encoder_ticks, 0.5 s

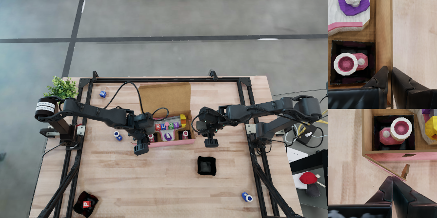R joints -7 80 39 -26 -5 -11, 22 -170 68, -4 41 -91, 100 8 0, 0. L joints 2 98 58 -26 13 -9, -25 85 78, -20 -42 -89, -96 -8 26, 5. Camera -305 10 1041, 43 0 -90, -1 -100 0
1964,2954,2494,1748,1989,1925,0,2069,3161,2702,1751,2192,1948,5

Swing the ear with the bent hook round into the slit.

1948,3007,2535,1762,1979,1906,0,2069,3161,2702,1752,2192,1948,0
